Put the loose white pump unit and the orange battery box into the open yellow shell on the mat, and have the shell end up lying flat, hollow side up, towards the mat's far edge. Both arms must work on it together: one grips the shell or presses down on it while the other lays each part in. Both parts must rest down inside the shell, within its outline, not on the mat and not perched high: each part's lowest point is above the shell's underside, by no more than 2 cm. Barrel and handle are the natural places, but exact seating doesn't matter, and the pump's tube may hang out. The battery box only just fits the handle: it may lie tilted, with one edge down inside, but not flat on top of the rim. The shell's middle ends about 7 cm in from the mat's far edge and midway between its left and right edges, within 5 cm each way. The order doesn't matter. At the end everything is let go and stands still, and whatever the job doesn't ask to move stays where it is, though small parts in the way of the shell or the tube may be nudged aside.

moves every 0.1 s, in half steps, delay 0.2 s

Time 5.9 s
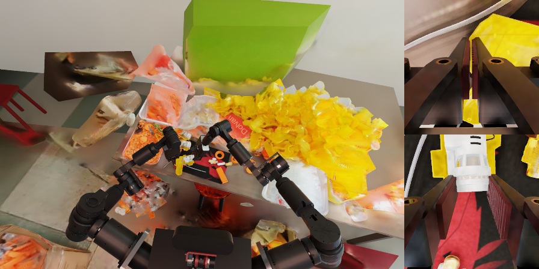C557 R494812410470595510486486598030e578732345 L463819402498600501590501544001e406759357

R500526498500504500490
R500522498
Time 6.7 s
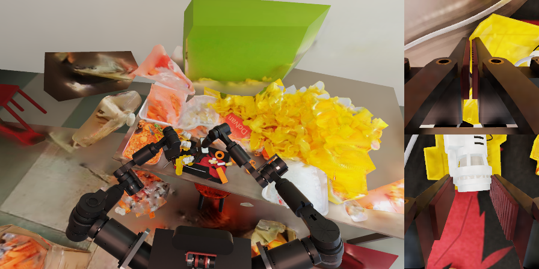C557 R494817410470595511489485598036e578734344 L463819402498600501590501544001e406759357

hold
R502490500
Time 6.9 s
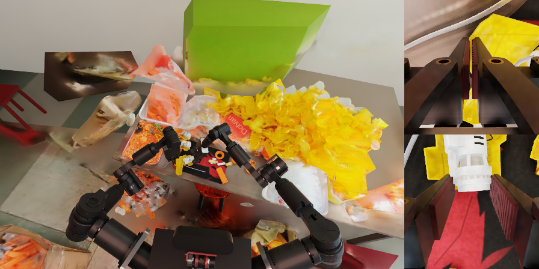C557 R494817410470595511489485598036e578734344 L463819402498600501590501544001e406759357

R500478500
R502452500
R502432500
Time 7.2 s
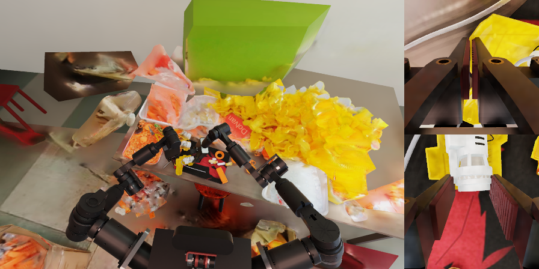C557 R494816410470595510489486598035e578734344 L463819402498600501590501543001e406759357

R536438482498526504500
R572452460497554508500
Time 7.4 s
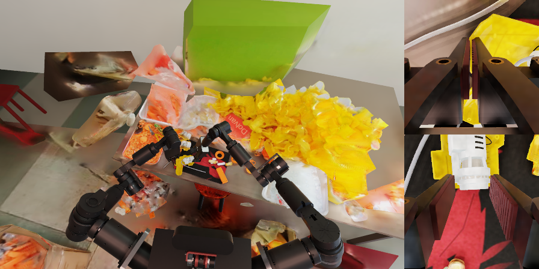C557 R494811409470595510489486598035e580734345 L463819402498600501590501543001e406759357

R590480453499560508500 L500494500
R590500455497564508500 L500486500
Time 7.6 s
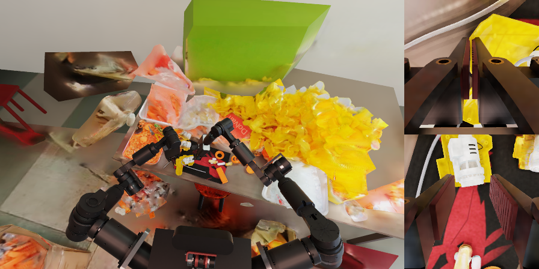C557 R495804408469594512499487599035e583734346 L463819402498600501590501543001e406759357

R588504455497566508523 L513478509
R582502455497566508523 L526474517
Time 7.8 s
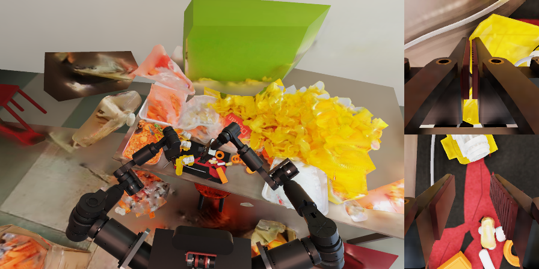C557 R507802402470593519530490595035e596746344 L462819401498600501590501544001e407759357

R584504453497566508516 L553484531500506498499
R586504453497568508500 L575494543500510498499
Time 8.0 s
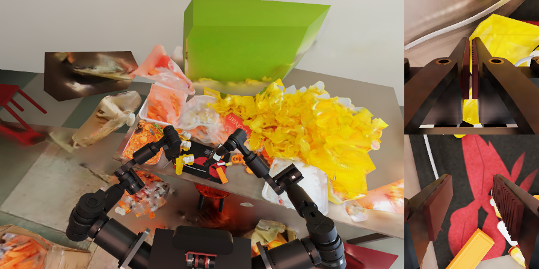C557 R516802397473593525555493583047e602753340 L463816403497600501590502544002e408757358

R584510453497558506500 L583496548500510500499
R580518452497550506500 L585496550500512500499
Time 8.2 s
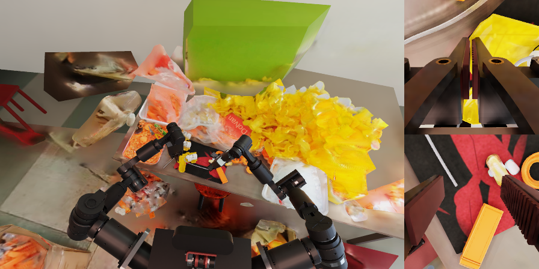C557 R525802392477592530575497566056e606759336 L470815406498600501591501542002e413753361

R557518466498532504500 L585496550500512500499
R536514480500514502500 L583496548500510500499
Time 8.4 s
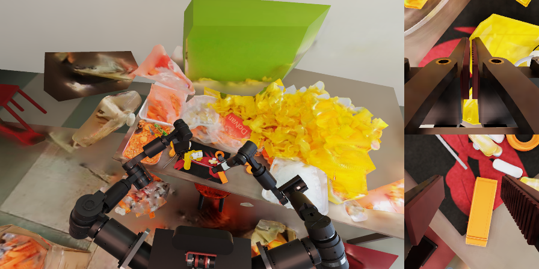C557 R532803388481592533585499553056e609763333 L476815410498600501592501539002e419749363

R517508492500508500500 L562504534
R506502497 L542516522
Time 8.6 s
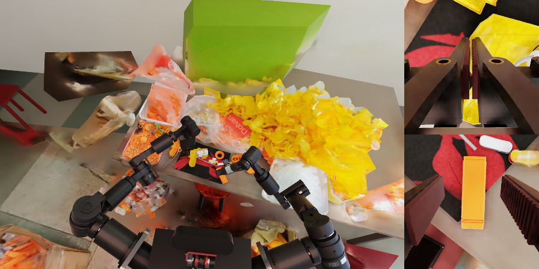C557 R538805384484593534591501541056e612767328 L485816416498600500594501534002e429742364

L521518510
Re513490511 L508514501
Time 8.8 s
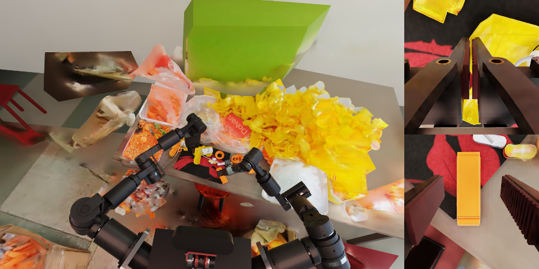C557 R541806384485592535593501537056e613768327 L493816421499600501595501532002e438734364

Re513490511 L502508500
hold
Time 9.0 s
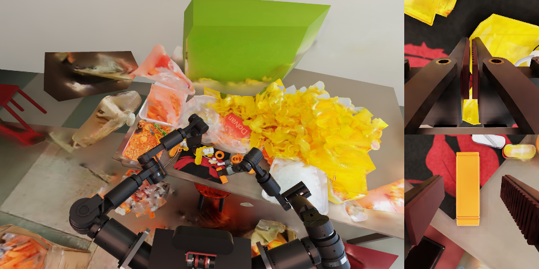C557 R541806384485592535593501537056e613768327 L494818421499600501595501532002e441732363

hold
hold
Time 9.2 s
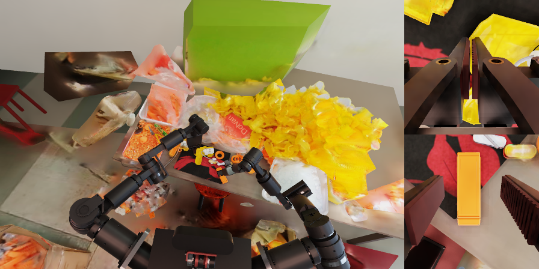C557 R541806383485592535593501537056e614767328 L494819421499600501595501532002e442732363

hold
R499510494500500500496
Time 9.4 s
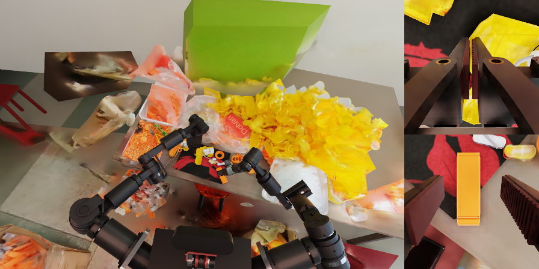C557 R541806383485592536593501537056e614767328 L494819421499600501595501532002e442732363

R501518490
R502536482
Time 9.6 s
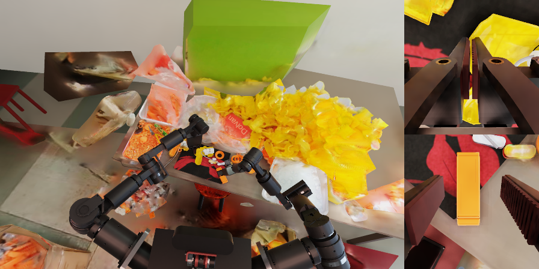C557 R540806383484592536593501537056e614767328 L494819421499600501595501532002e442732363

R504552476
R504550481e528510483
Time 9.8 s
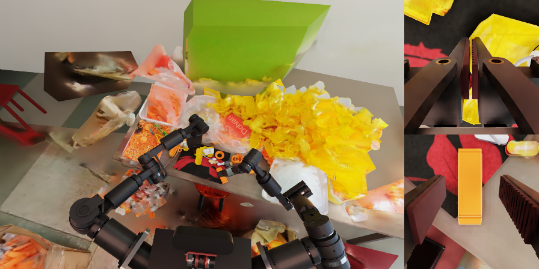C557 R540808382484592536593501537053e615768327 L494819421499600501595501532002e442732363

R503540490e525502493
R502528496
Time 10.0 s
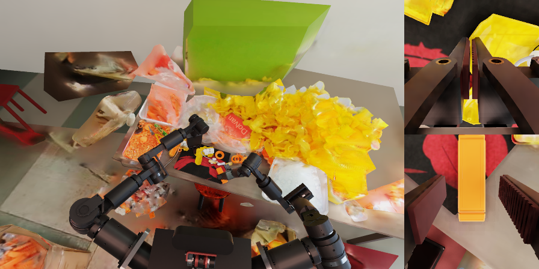C557 R541814380484592536593501537053e617770324 L494819421499600501595501532002e442732363

R502522498
R502512498498500500472
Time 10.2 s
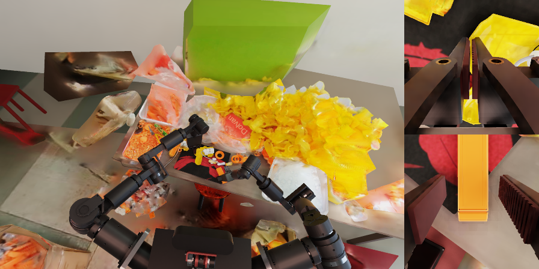C557 R541817379484592536593501538053e620770323 L494819421499600501595501532002e442732363

R500506498498500500472
R500502500500500500482e511490509
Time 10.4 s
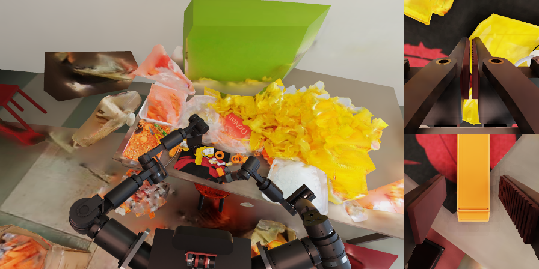C557 R541819379484592536593501538048e620771322 L495819421499600501595501532002e442732363

R500500500500500500495e511490509
R502500502500498500495
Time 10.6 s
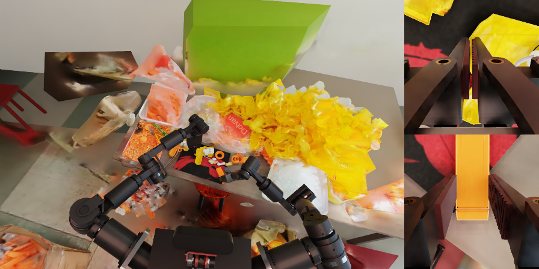C557 R541819379484592535593502537031e620771322 L495819421499600501595501532002e442732363

R500500500500500500495
R500500500500500500505
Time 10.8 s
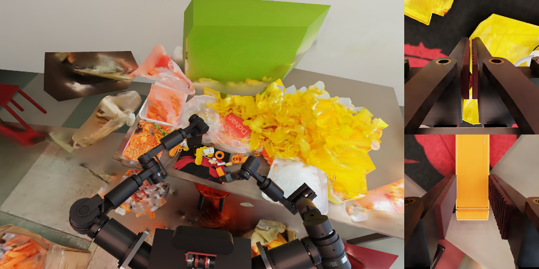C557 R541819379484592535593502537031e621770323 L495819421499600501595501532002e442732363

hold
hold
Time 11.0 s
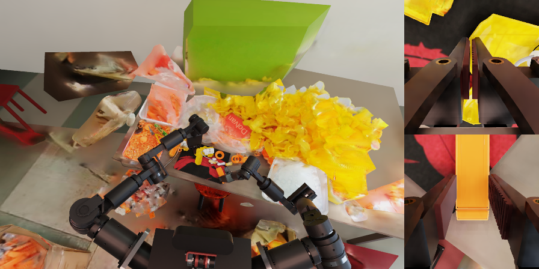C557 R541819379484592535593502538031e622770323 L495819421499600501595501532002e442732363

hold
hold
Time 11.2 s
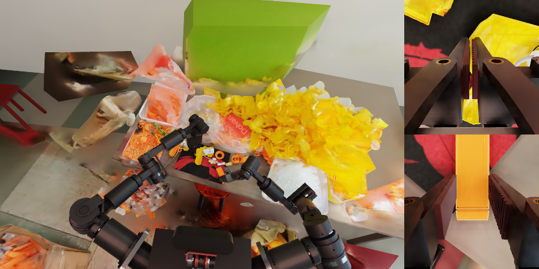C557 R541819379484592535593502538031e622770323 L495819421499600501595501532002e442732363

R500488500
R500474500
R489446507500506500500
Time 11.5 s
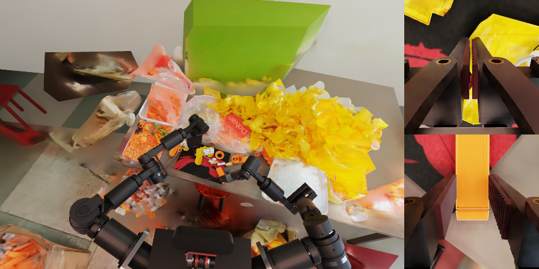C557 R541819379484592535593502538031e622769324 L495819421499600501595501532002e442732363

R478422516500512502500
R440442540501522506500e426468542
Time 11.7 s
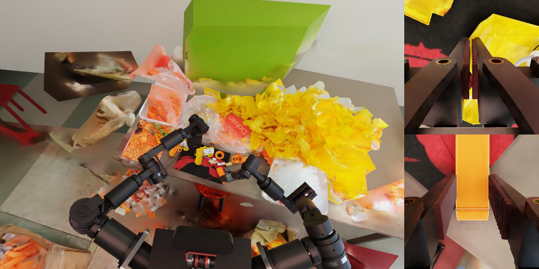C557 R541818379484593534593501538031e621769324 L495819421499600501595501532002e442732363

R412470561501532508500e399468532
R400488564501536508500
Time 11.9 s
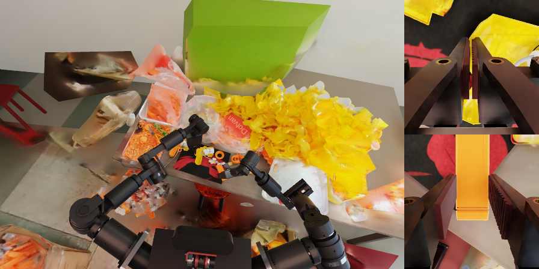C557 R538809381486592535595503531031e614765329 L495819421499600501595501532002e442732363

R394496563501540508500
R398502567501536508500
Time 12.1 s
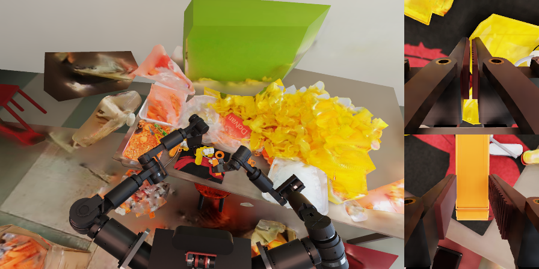C557 R529807388488592537598506517031e603762332 L495819421499600501595501532002e442732363

R405504572499532508500
R434510567499522506500
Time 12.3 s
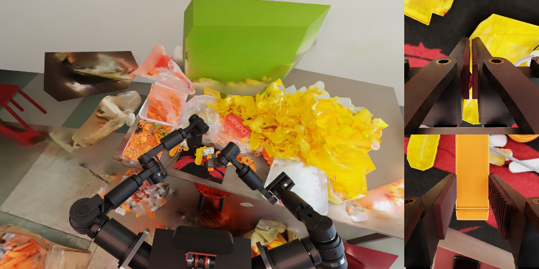C557 R518807396491592539600508502031e591759333 L495819421499600501595501532002e442732363

R460512560500512502500
R481512548
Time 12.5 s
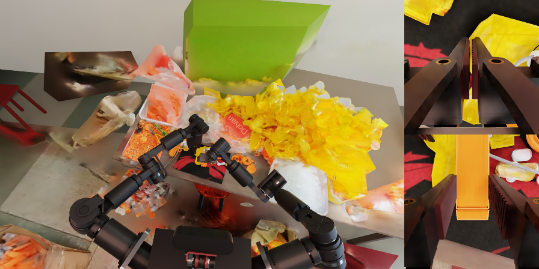C557 R509808403493591540599511492031e581754333 L495819421499600501595501532002e442732363

R493510533e498472520
R498504516e508482515
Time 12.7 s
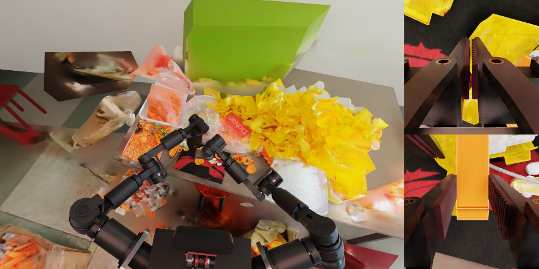C557 R506810409494591540599511488031e577750334 L495819421499600501595501532002e442732363

R501500506
hold
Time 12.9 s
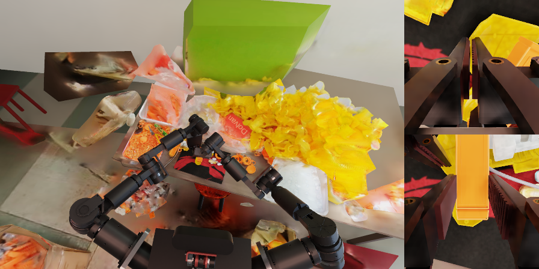C557 R505810411494592540598512488031e576748335 L495819421499600501595501532002e442732363

hold
hold
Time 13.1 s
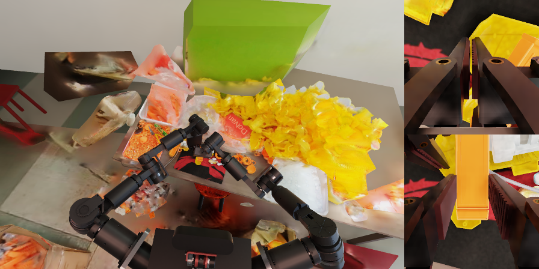C557 R505811412494592540599512488031e576747336 L495819421499600501595501532002e442732363

R498504500500504502500
R496510496500506502500
R498514498
R498516498
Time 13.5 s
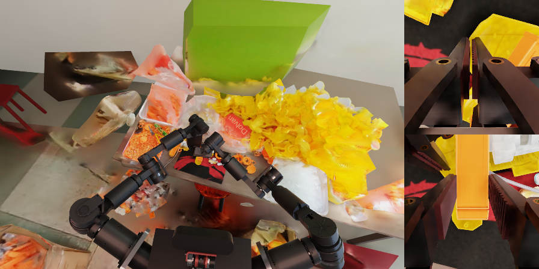C557 R505811412494591540598513486031e576747336 L495819421499600501595501532002e442732363

R500508498500502500514e507490509
R500502498500502500513e507486513
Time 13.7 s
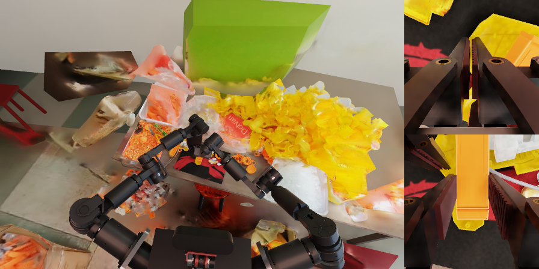C557 R505812412494591540598513485031e576747336 L495819421499600501595501532002e442732363

R502500500500500498509
hold
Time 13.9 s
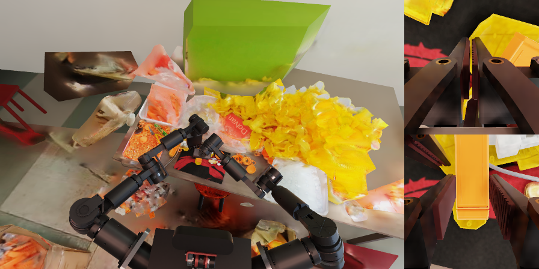C557 R504813411494591540598513484036e576747336 L495819421499600501595501532002e442732363

hold
hold
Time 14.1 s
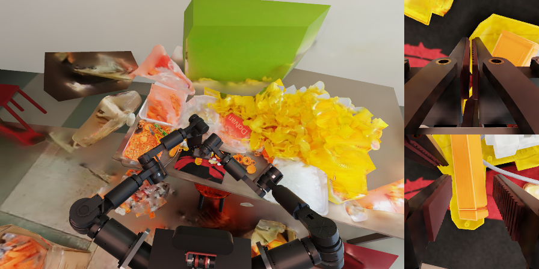C557 R505813411495591540598512484041e577746337 L495819421499600501595501532002e442732363

hold
R500486500
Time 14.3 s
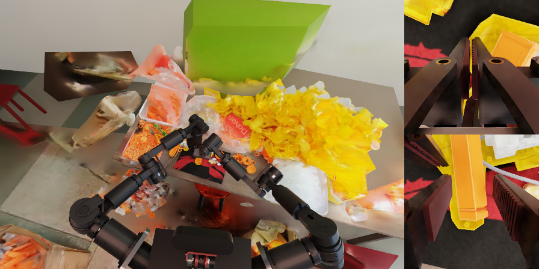C557 R505813412495591540598512484041e577746337 L495819421499600501595501532002e442732363

R500474500
R508442497 L500502500500500500514
R515414492 L498502500500500500508
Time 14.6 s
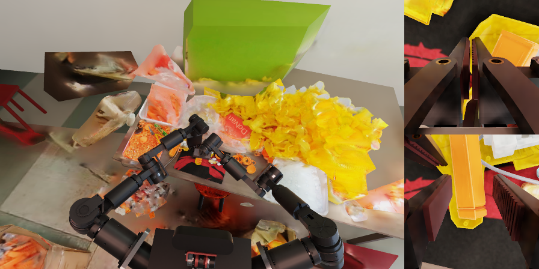C557 R505812411496592540598512484041e577745337 L495819421499600501595501532002e442732363

R529408487 L498500500500502500506
R538414482
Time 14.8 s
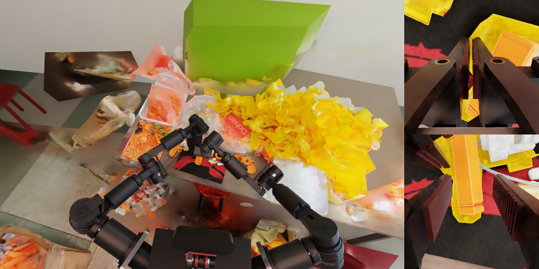C557 R506805410496592540598512484041e577744339 L495819421499600501595501532006e442732363

R531440485e528486521 L500486500
R519462492e520488514 L500472500
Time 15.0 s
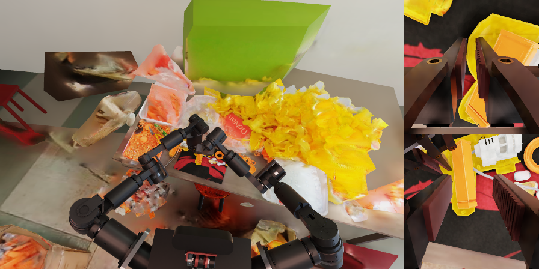C557 R509796409496592540598512484041e579742341 L495819421499600501595501531009e442732363

R510482497 L492438497
R504496500 L483410496
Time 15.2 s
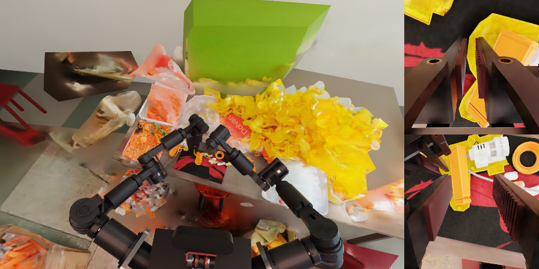C557 R512790407495592540598512484041e581741342 L494818421499600501595501531009e441732363

L465410490
L448416483
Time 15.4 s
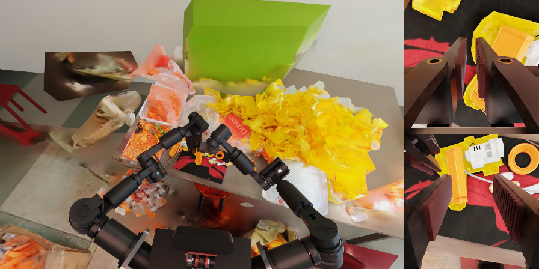C557 R513789407496592540598512484041e582740343 L493810420498600500595502531009e439731365

L457442488e450504519
L469470493e465500514
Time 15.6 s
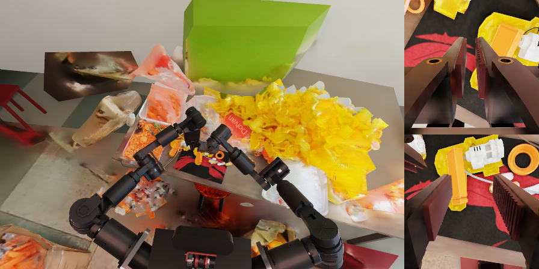C557 R513788407495591540598512484041e582740343 L491802420499600501595501531009e437730367

L486486497
L494496501
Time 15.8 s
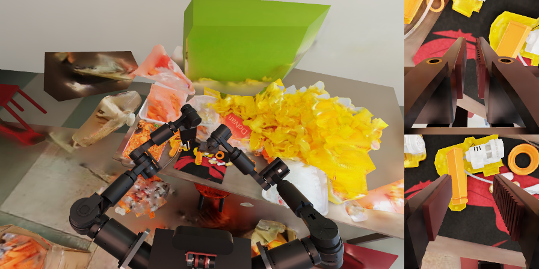C557 R513788407495591540598512484041e582740343 L486795418499600501595500531009e431730369

hold
hold
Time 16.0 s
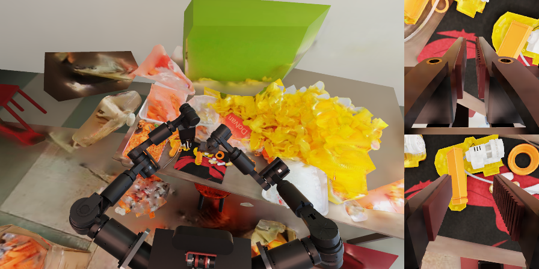C557 R513788407495591540598512484041e582740343 L485793417499600501595500531009e429730369

hold
hold
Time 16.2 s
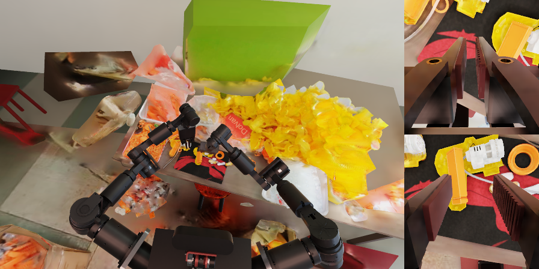C557 R513788407495591540598512484041e582740343 L485793418499600501595500531009e429730369

hold
hold
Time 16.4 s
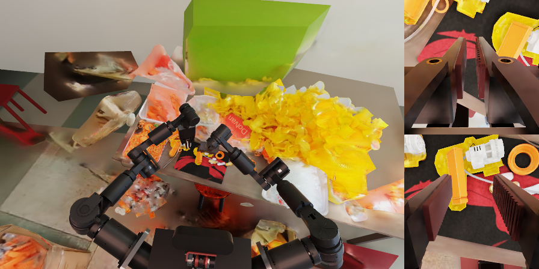C557 R513788407495591540598512484041e582740343 L485793418499600501595500531009e429730369

hold
hold
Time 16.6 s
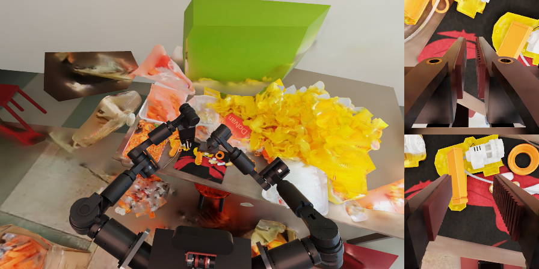C557 R513788407495591540598512484041e582740343 L485793418499600501595500531009e429730369

hold
hold
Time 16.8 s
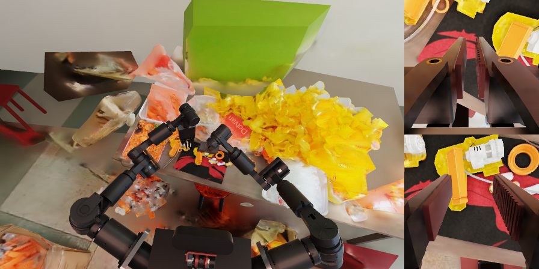C557 R513788407495591540598512484041e582740343 L485793418499600501595500531009e429730369

hold
hold
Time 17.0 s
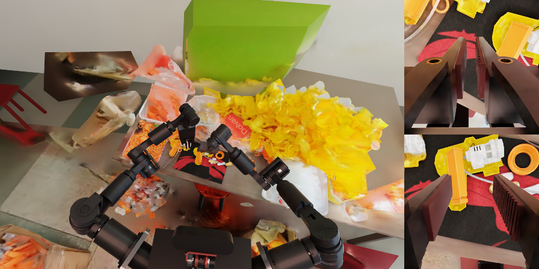C557 R513788407495591540598512484041e582740343 L485793418499600501595500531009e429730369

done
